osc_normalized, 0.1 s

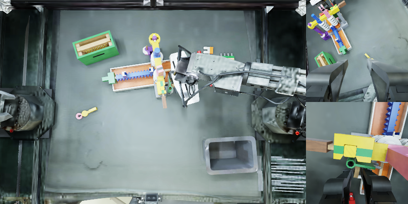R 97 -78 103, -3 6 -100, 96 27 -1, 13. L 11 308 320, 0 -68 -73, -92 29 -27, 32. Camera -5 -7 717, 7 1 -100, 1 -100 0

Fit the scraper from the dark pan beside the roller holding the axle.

[0.005, 0.006, 0.000, 0.024, 0.006, 0.065, 0.63, 0.000, 0.000, 0.000, 0.000, 0.000, 0.000, 0.00]
